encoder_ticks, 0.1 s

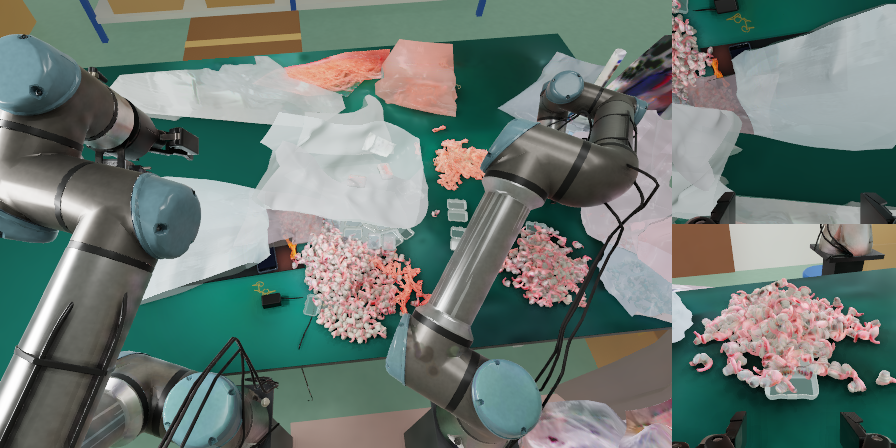R joints 56 -29 44 -53 -108 -13, 530 -549 42, -80 18 -57, 22 98 0, 68. L joints 72 -127 112 -103 -81 -14, 373 309 436, 49 0 -87, 2 100 1, 87. Camera -114 24 934, 55 -1 -83, -4 -100 -2
2681,1723,2552,1450,821,1905,68,2863,603,3320,875,1123,1884,87

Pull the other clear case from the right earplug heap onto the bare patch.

2678,1727,2547,1453,818,1903,68,2863,603,3320,875,1123,1884,87
